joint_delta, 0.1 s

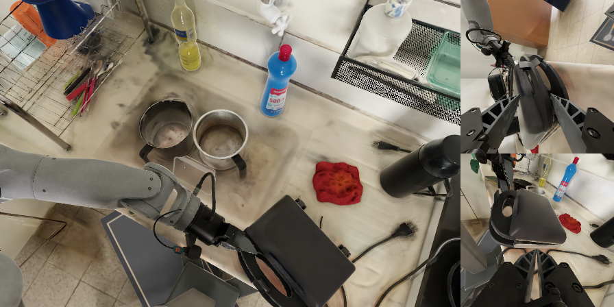R joints -153 -59 138 -121 17 -13 62, 218 -299 183, 57 62 -54, 82 -50 28, 0. L joints 48 -32 -9 -122 37 -21 -13, 244 -62 181, 0 -90 -43, -12 43 -89, 52. Camera 191 -45 867, 32 17 -93, 47 -89 0

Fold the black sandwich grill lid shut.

R496507530509522497518500 L526505510507558512549499
